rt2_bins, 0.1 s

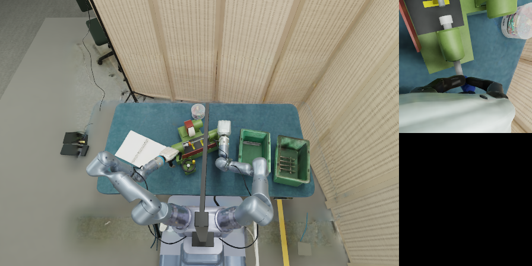R 563 -100 162, 34 7 -94, 91 21 35, 0, tips 2 108 95, -19 116 128, -26 79 87, -42 75 79, -59 69 78. L 323 165 170, -22 -34 -91, 84 -55 1, 43, tips 3 87 123, 21 125 146, 30 69 105, 44 68 91, 58 62 77. Camera -152 -7 1407, 48 3 -88, 3 -100 -2

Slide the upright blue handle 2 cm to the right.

0 124 139 129 130 128 130 248 128 128 129 128 128 128 128 128 128 128 128 128 128 128 128 128 128 128 128 128 128 156 128 128 128 128 128 128 128 128 128 128 128 128 128 128 128
